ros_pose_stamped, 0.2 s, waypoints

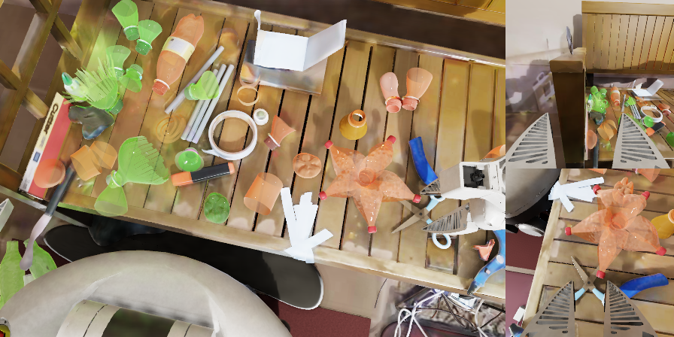R 514 -423 35, -4 25 -97, 99 16 0, 55. L 341 264 206, 94 1 -35, 1 -100 0, 119. Camera 293 -155 809, 28 6 -96, 22 -98 0
right_pose: {position: {x: 0.5144, y: -0.4235, z: 0.0353}, orientation: {x: -0.644, y: -0.754, z: -0.085, w: 0.098}}
right_gripper: {position: 0.0547}
left_pose: {position: {x: 0.3412, y: 0.2644, z: 0.2056}, orientation: {x: -0.822, y: -0.005, z: -0.570, w: 0.003}}
left_gripper: {position: 0.1187}

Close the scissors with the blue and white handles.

right_pose: {position: {x: 0.5110, y: -0.4236, z: 0.0231}, orientation: {x: -0.647, y: -0.751, z: -0.086, w: 0.100}}
right_gripper: {position: 0.0563}
